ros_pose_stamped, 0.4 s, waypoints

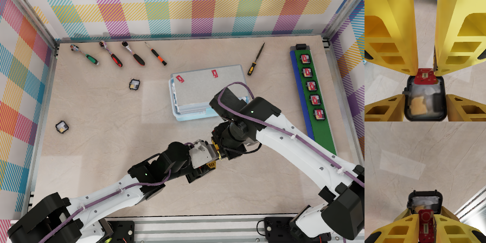R 224 -63 144, -11 27 -96, -93 -38 0, 13. L 212 -34 117, 33 -79 -52, -92 -39 0, 37. Camera 28 38 902, 36 1 -93, -2 -100 -2
right_pose: {position: {x: 0.2242, y: -0.0630, z: 0.1442}, orientation: {x: -0.821, y: 0.552, z: 0.124, w: 0.081}}
right_gripper: {position: 0.0127}
left_pose: {position: {x: 0.2124, y: -0.0341, z: 0.1172}, orientation: {x: 0.727, y: -0.480, z: 0.409, w: 0.272}}
left_gripper: {position: 0.0366}

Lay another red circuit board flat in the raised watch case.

right_pose: {position: {x: 0.2263, y: -0.0591, z: 0.1302}, orientation: {x: -0.819, y: 0.554, z: 0.121, w: 0.086}}
right_gripper: {position: 0.0000}
left_pose: {position: {x: 0.2126, y: -0.0336, z: 0.1165}, orientation: {x: 0.726, y: -0.481, z: 0.407, w: 0.275}}
left_gripper: {position: 0.0000}
